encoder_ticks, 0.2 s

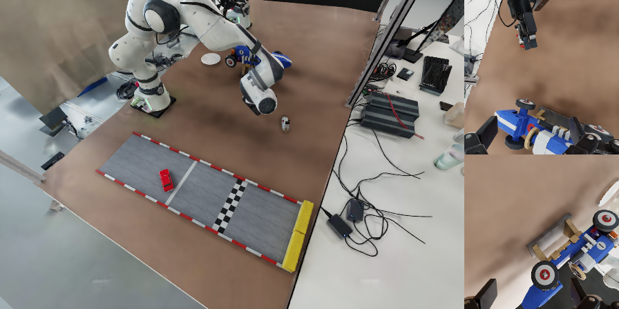R joints 1 38 5 -101 56 101 84, 532 -250 136, -37 81 -45, -78 -1 62, 88. L joints -47 18 -32 -95 45 118 -23, 302 -120 366, 53 -12 -84, -82 -35 -46, 88. Camera 846 -1128 869, -28 48 -83, 87 49 -2
2058,2480,2106,895,2687,3196,3004,88,1518,2250,1683,969,2559,3395,1787,88

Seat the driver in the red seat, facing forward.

2075,2517,2086,1000,2601,3205,2954,88,1522,2240,1686,947,2565,3411,1778,88
